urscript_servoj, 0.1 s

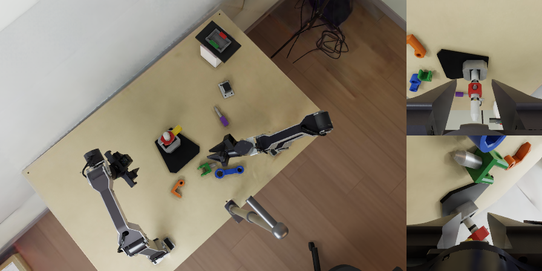R joints 64 67 10 31 9 48, 165 -81 77, 54 72 -43, -41 67 62, 38. L joints -11 104 96 -76 29 77, 333 189 178, 0 -50 -87, 100 -1 0, 54. Camera 44 72 1495, 14 -13 -98, -66 -75 0
servoj([1.1207, 1.1702, 0.1704, 0.5468, 0.1539, 0.8329]) # right
rq_move(146) # right
servoj([-0.1999, 1.8171, 1.6792, -1.3202, 0.5074, 1.3417]) # left
rq_move(99) # left

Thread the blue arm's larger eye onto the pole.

servoj([1.1993, 1.0339, 0.1721, 0.3482, 0.1825, 0.7195]) # right
rq_move(142) # right
servoj([-0.2000, 1.8123, 1.6785, -1.3196, 0.5069, 1.3351]) # left
rq_move(97) # left
